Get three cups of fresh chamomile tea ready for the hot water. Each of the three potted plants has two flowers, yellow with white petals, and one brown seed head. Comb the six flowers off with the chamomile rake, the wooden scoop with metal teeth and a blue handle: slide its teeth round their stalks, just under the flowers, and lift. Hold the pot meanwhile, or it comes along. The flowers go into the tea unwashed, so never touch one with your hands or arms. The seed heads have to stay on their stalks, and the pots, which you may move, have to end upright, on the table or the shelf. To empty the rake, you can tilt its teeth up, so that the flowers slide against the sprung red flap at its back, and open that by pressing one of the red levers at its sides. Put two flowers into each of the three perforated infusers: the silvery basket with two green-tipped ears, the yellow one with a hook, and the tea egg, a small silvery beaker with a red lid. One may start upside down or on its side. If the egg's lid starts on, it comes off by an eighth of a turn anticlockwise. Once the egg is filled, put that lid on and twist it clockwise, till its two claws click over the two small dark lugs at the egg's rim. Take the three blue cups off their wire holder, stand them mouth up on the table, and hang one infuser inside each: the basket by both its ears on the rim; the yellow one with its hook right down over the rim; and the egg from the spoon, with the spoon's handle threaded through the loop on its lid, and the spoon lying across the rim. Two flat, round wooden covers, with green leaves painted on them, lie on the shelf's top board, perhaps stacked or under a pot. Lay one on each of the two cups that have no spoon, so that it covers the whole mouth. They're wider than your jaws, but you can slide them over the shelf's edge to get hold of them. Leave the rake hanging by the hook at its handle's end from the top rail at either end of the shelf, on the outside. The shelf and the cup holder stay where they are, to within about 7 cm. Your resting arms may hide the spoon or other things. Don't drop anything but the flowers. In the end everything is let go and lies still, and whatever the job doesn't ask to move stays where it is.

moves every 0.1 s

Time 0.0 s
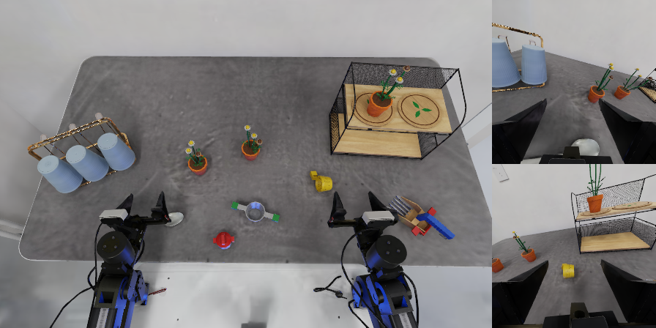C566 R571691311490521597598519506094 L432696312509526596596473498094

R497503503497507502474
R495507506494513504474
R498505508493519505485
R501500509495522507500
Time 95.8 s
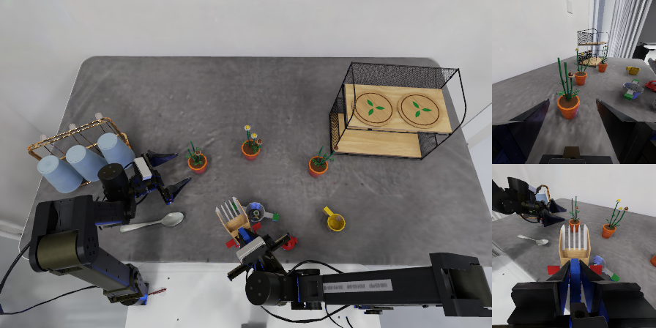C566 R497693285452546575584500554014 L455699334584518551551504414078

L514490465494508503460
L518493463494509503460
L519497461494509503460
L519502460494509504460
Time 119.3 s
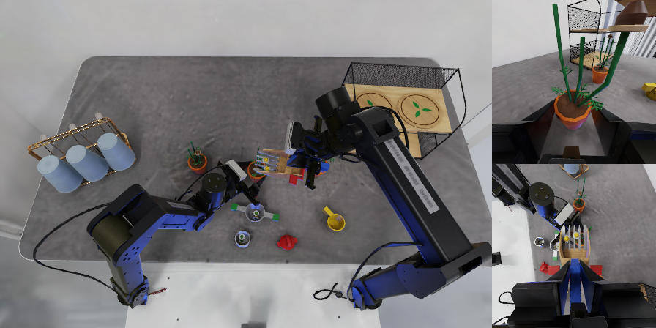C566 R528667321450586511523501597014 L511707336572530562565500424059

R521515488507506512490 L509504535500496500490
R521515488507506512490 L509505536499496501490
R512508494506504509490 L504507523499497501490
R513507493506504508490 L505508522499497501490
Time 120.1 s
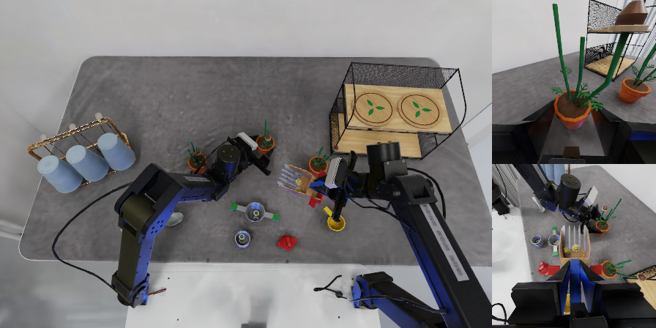C566 R543678311435571528539499592014 L518708359567529568571500429059

R518511489507504510490 L508508529499496501490
R524516484506505511490 L509507536499495501490
R513508490505502507490 L503508524499496501490
R513508489506502508490 L500512511498498501490
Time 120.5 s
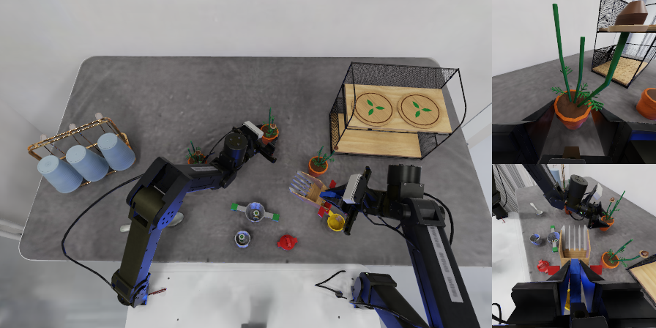C566 R551684307430562536546500589014 L521709369565529570573501432059

R519512486507504510490 L500515506
R523516483506505511490 L501516506
R522515482507504511490 L501511504499499500527
R522515480508504511490 L501505501500499500527
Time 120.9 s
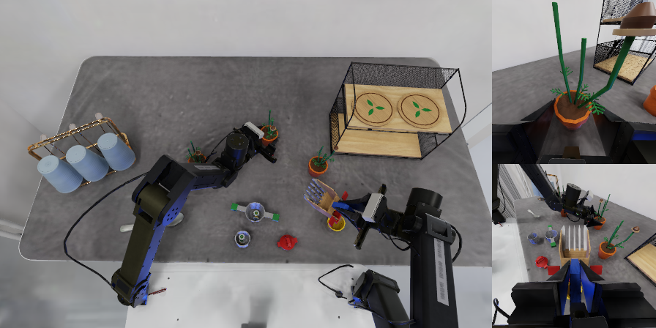C566 R561691301427550546554501584014 L521713370564531570574500432071

R521516480507504511490 L500501501500499499523
R510507486506501507490 L490500489499499500505
R500499493506498502490 L481497477
R497495498504498501490 L477492473
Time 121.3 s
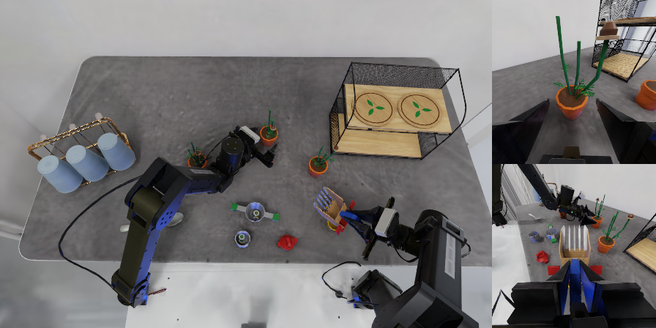C566 R565694297425543550555501583014 L517711365564531570574500432085

R498497499 L487490470500500500460
R498497499 L496492466499501501460
R498496500 L501494463498501501460
R498497500 L505494463497501501460
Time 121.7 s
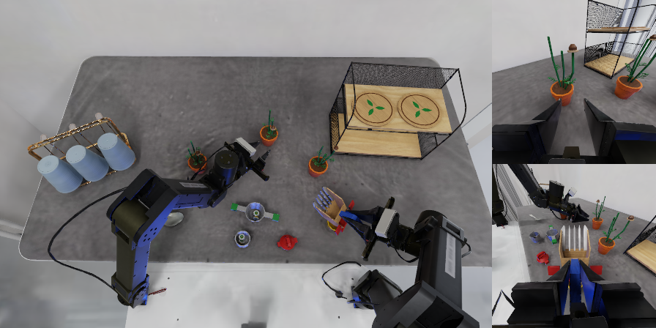C566 R565694297424542550555501583014 L515706352566531569572501431033

L507495464497501502460
L508496464497501502476
L508498463497501503500
L507498464497501503500
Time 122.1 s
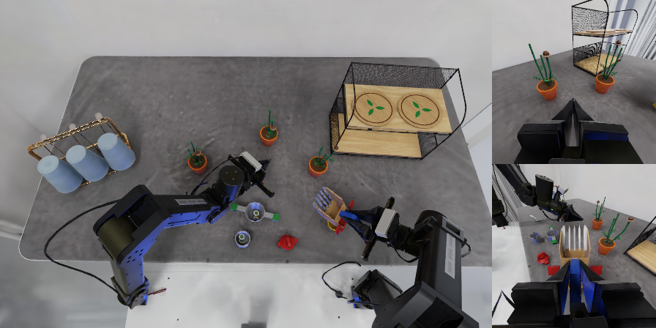C566 R564694297424542550555501583014 L519702338567533566570501428000

L507498464497501503500
L507498464497501503500
L507498464497501503500
L507498464496500503500
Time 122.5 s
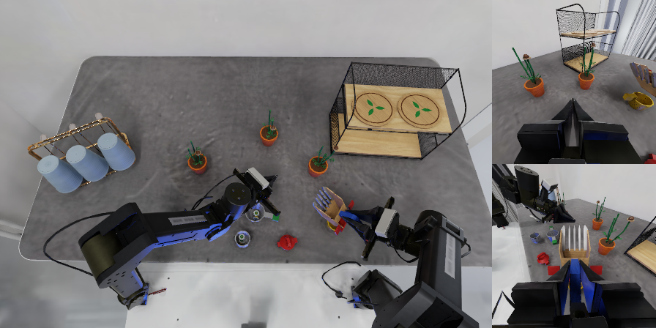C566 R564694297424542550555501583014 L523699324569535563567501426000

L508498465496500503500
L509499465497500503500
L509499465497501503500
L511500466497501504500
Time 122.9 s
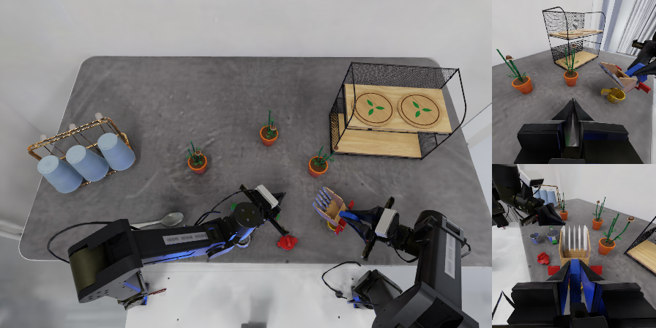C566 R564694297424542550555501583014 L528696310570538560565501424000

L514500468497500504500
L516500468497500504500
L520501471498500503500
L523503473498501503500
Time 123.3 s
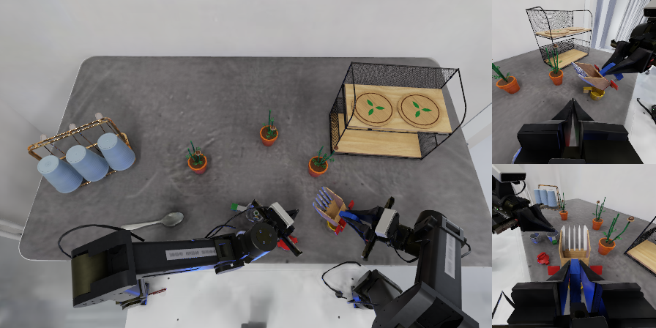C566 R564694297424542550555501583014 L536694297571541557562501422000

L524504475498501503500
L525505477497500504500
L527506478498500504500
L526508481498500504500
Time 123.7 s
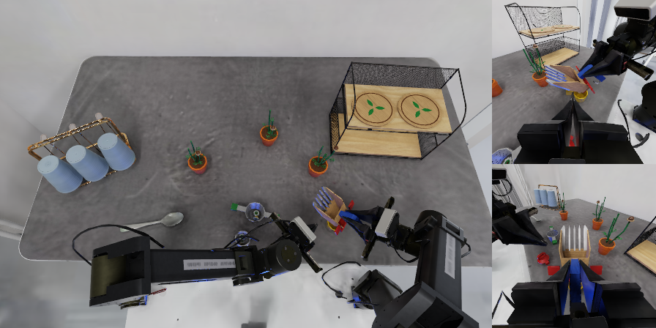C566 R564694297424542550555501583014 L547694288572544554560500420000

L516508488498500503500
L512506491
L512506492
L513506490499500503500
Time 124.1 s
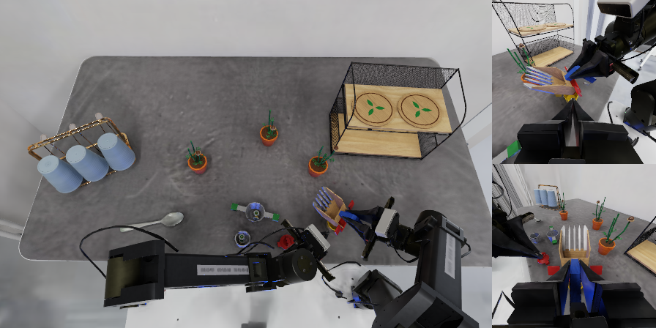C566 R564694297424542550555501583014 L553694284572545553559500419000

L510507493499500503500
L507506495
L506506495
L505506496
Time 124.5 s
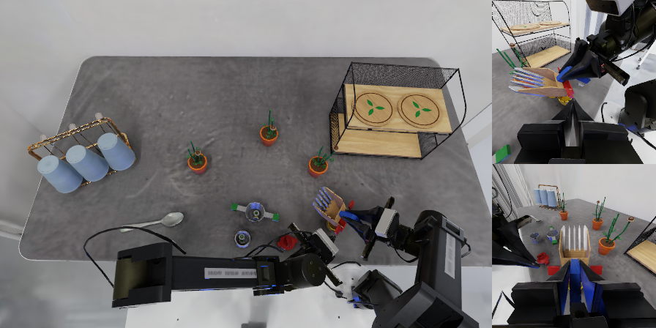C566 R564694297424542550555501583014 L557695281572546552558500419000

L505506497
L504506497
L504506496500499503500
L502505498
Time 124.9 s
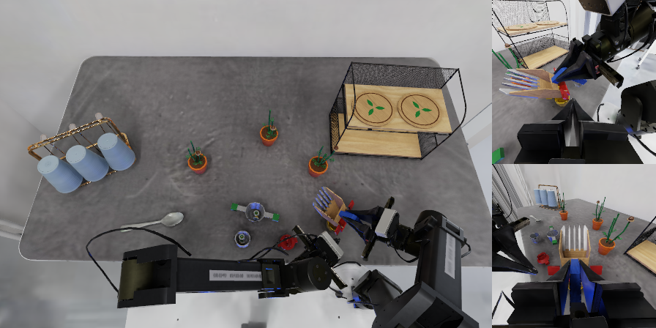C566 R564694297424542550555501583014 L559695280572547551558500419000

L499506500
L498506501
L498506501
L498506501
L498506501
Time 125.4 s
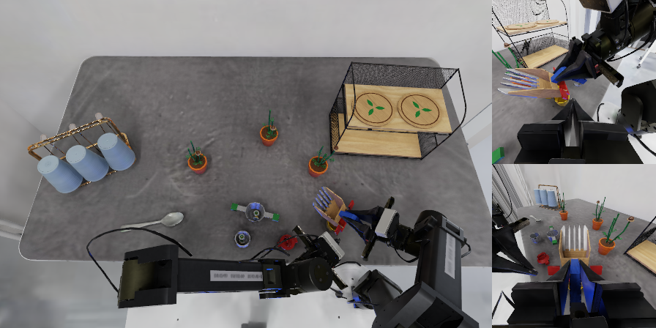C566 R564694297424542550555501583014 L559695280572547552558501419000

L499504500
L500502500
hold
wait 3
R500505500 L503505502
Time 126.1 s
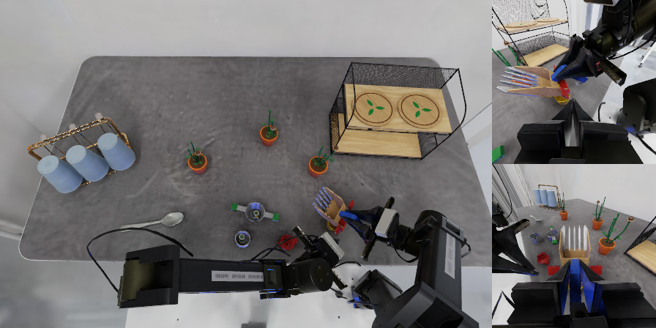C566 R564694297424542550555501583014 L559696280571548552559501419000

R499509501 L506510504
R498512501 L507512506
R498512501 L509511506
R498508500 L510506509
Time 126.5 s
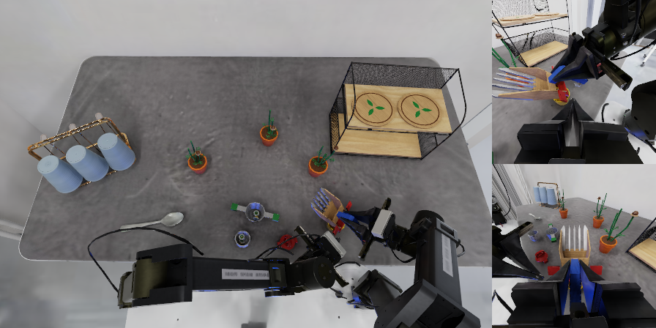C566 R564697297424542550555501584014 L561701282570549553560502420000

R499503500 L510504511
L504501510
L499500509
L495500507
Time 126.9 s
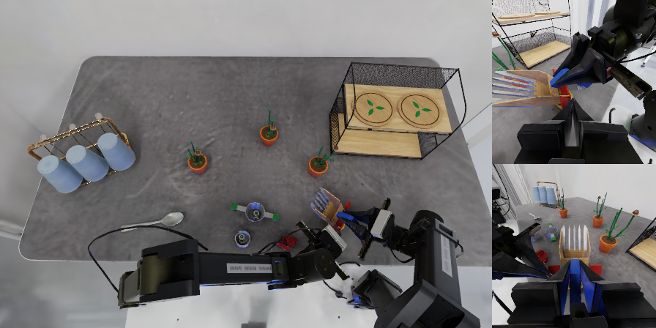C566 R564698297424542550555501583014 L562703285570549552559501420000

L493500506
L492501506
L493502506
L495502505
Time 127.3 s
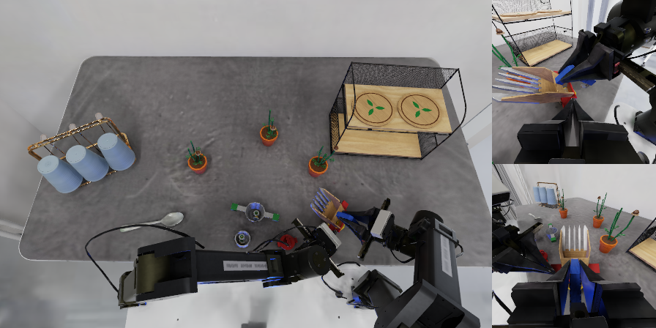C566 R564698297424542550555501583014 L560704287570549552559501419000

L496503504
L496503504
L496503503
L497502502
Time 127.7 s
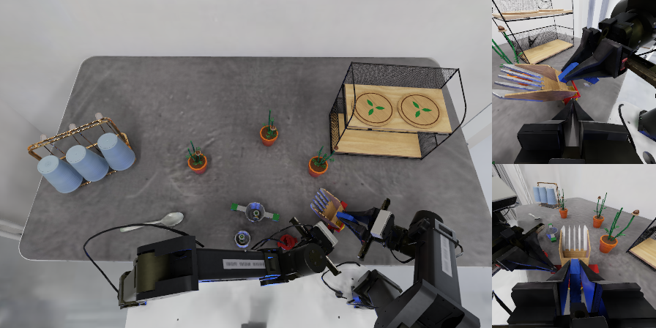C566 R564698297424542550555501583014 L559705288570548552559501419000

L498501501
hold
hold
hold
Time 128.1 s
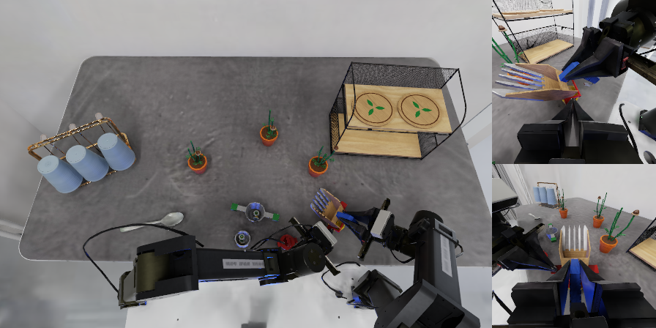C566 R564698297424542550555501583014 L559705288571548552559501419000

hold
hold
hold
L505494494
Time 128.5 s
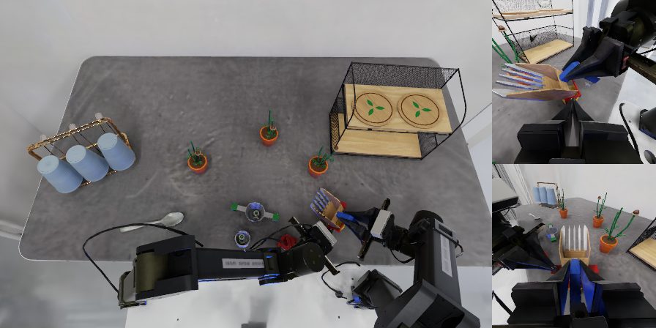C566 R564698297424542550555501583014 L559705288571548552559501419000

L511488488
L506490476
L497497465
L494502475
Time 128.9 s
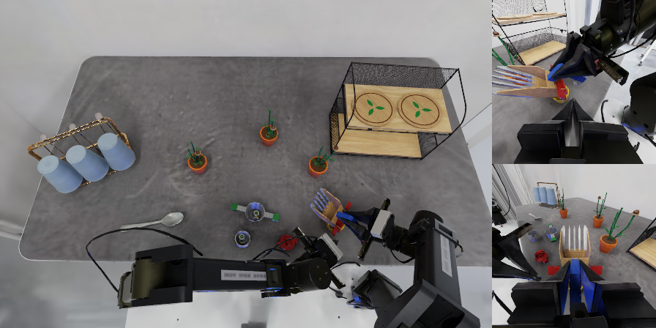C566 R564698297424542550555501583014 L560702278571548551557502418000

R499486504500500498490 L483496493499495500540
R497472507500499496490 L471491506498491499540
R497464510501499494490 L464489508498488499540
R495474513499499491490 L465489511497488499540
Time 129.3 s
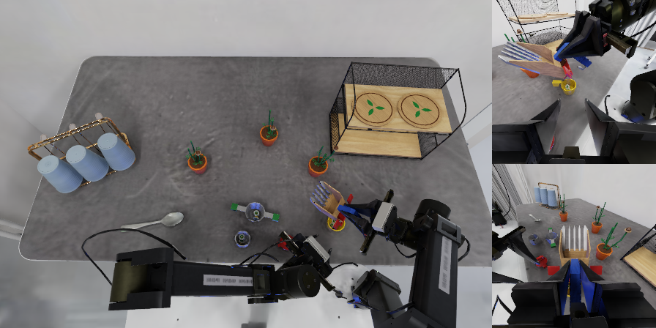C566 R562688300425545549553496585014 L549699279566549557565500424051

R495484517499499488490 L465490514497488500540
R496488522500500486490 L465490516497487500530
R500492517500501490490 L477494512499491500514
R500492518501501490490 L476494511499491501500
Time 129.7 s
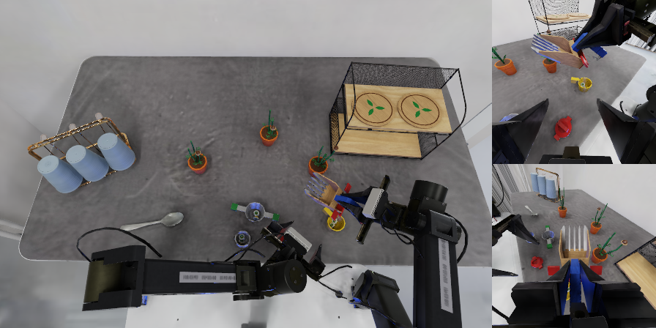C566 R559683305431555547550490586014 L539696284559551563574498433088

R498491520501500487490 L471492513498490501500
R497488525503499484490 L465489517498488500500
R497488526504500484490 L463490518498487500500
R497488526504500484490 L463490516498487500500
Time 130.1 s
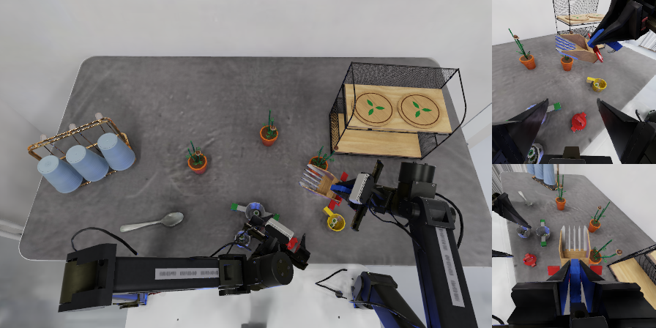C566 R556680312439567544544482588014 L526692290550553569582496443088

R498487526503500485490 L463489516498487500500
R500490519503500490490 L477494510498491500500
R500491518503500490490 L476494511498491501500
R497490520503499487490 L470492513498490501500
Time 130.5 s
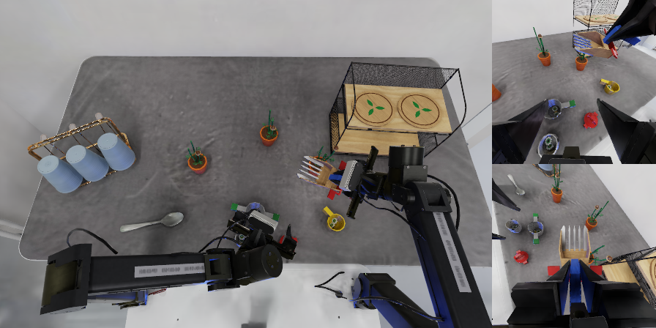C566 R555677318448574543540476589014 L516689294541555572588495453088

R496486525504499485490 L464488516498488500500
R500491518503500490490 L476493511499492501500
R500491518503501490490 L476494510499492501500
R497489521503499487490 L470492512499490501500
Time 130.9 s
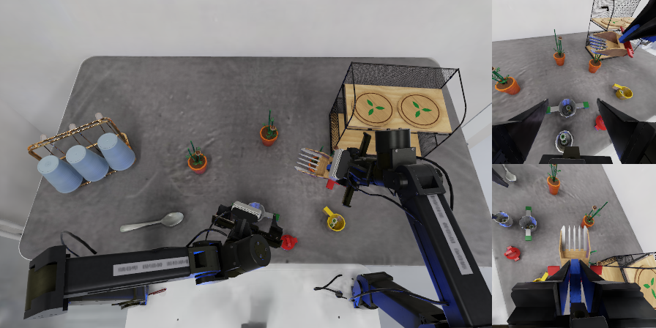C566 R553674324458580542533470589014 L506686299533557575593495463088

R495485526505499485490 L464489516498487500500
R499490518504500490490 L476493510499491501500
R500491518503500490490 L475493510499492501500
R498488521503499487490 L470491513499490500500
